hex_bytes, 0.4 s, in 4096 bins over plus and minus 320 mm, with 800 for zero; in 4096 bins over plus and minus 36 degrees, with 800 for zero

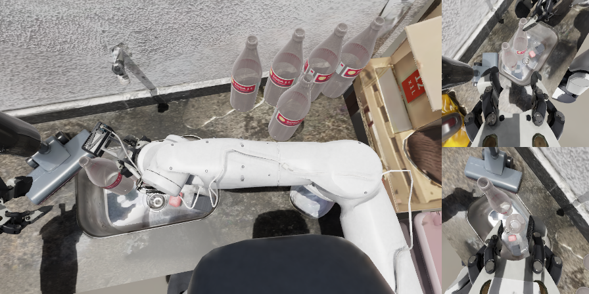R -241 733 210, -62 72 30, 44 0 90, 50. L -399 661 92, 55 64 53, 69 0 -72, 63. Camera 1053, 0 95 30, 100 0 0

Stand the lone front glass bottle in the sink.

81680073680980F81178D80080080080080080077B
